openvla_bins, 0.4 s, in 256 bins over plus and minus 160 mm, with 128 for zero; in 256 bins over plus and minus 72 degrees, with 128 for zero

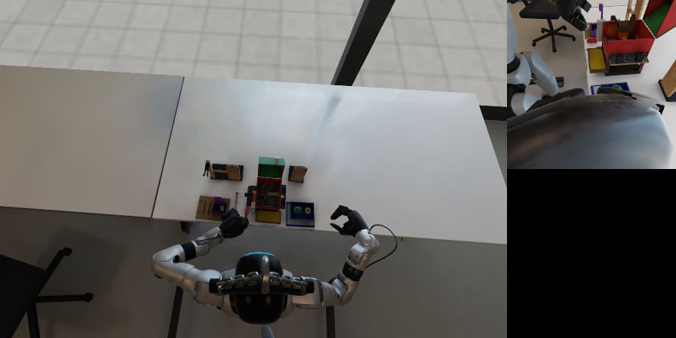R 294 196 958, -86 8 50, 16 -90 41, 13, tips -29 72 132, -27 89 124, -56 38 53. L -79 201 1066, -6 -16 99, 100 -5 5, 15, tips 28 72 126, 28 93 123, 58 42 50. Camera 1137, 0 -40 -92

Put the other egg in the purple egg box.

128 128 128 128 128 128 52 128 128 128 128 128 128 128 128 128 86 121 139 138 121 121 0 128 128 128 128 128 128 128 128 128
